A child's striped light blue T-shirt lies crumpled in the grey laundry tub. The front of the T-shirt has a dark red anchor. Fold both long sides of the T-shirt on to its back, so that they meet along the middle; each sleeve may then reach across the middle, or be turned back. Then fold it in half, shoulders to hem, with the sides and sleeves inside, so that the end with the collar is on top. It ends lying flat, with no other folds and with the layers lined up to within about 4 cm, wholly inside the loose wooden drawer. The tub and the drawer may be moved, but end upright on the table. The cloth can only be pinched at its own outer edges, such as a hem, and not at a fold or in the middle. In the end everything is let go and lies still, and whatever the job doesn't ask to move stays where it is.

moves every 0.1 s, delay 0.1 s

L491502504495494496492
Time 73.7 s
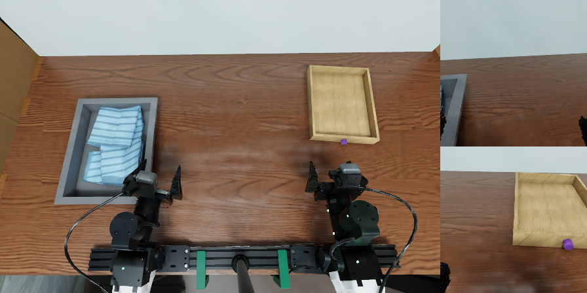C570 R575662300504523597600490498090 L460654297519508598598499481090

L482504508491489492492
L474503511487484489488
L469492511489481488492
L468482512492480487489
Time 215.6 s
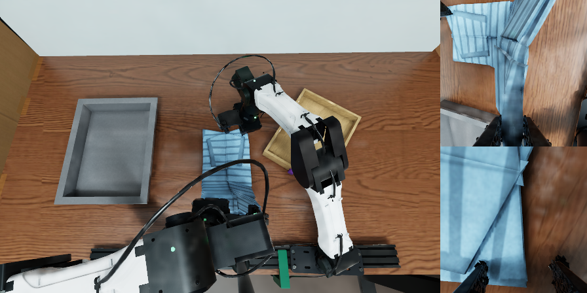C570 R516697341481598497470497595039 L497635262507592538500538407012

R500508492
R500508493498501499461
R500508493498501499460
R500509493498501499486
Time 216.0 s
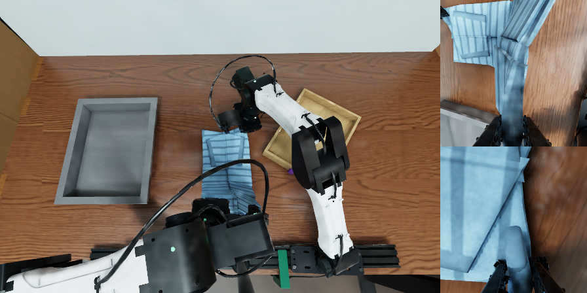C570 R516697341481598498470496595013 L497635262507592538500538407012

R500507493498501499488
R501507494498501499488
R501507494498501499488
R501507494
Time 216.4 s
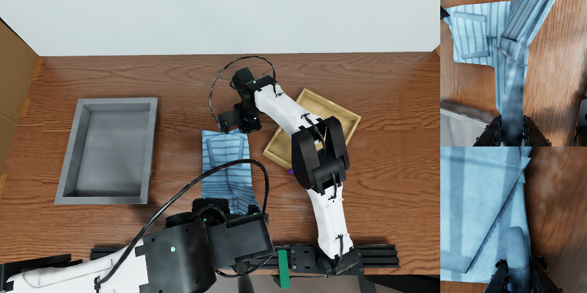C570 R516697341481598498470496595012 L497635262507592537500538407012

R501507494
R500507494
R500507494
R501507494
R500507494
R500507494
R500507494
R500492494
R500477494
R499462496
R496461505503500501490
R492452512506500503490
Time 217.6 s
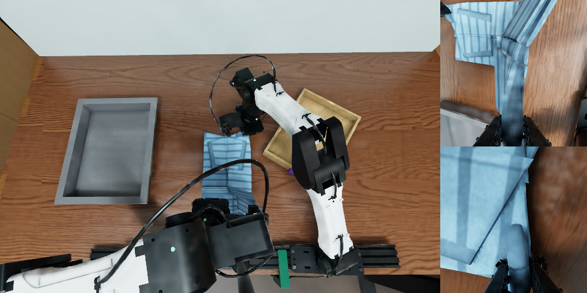C570 R518694337484598491471504596012 L497635262507592537500537407012

R494445509506500503490
R493439510507500504490
R493450510507500504490
R497448511509501504490 L502501502497501500490
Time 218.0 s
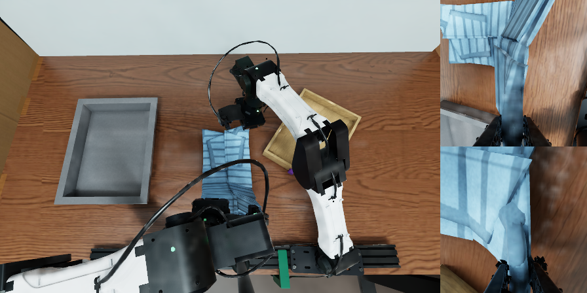C570 R518683337484598491471504596012 L497635262507592537500537407012

R501445509510501504490 L503501504494501500490
R504438509512502505490 L505501505492502500490
R503444510512502505490 L504501504493502500490
R509442510511503508490 L506502505492503500490
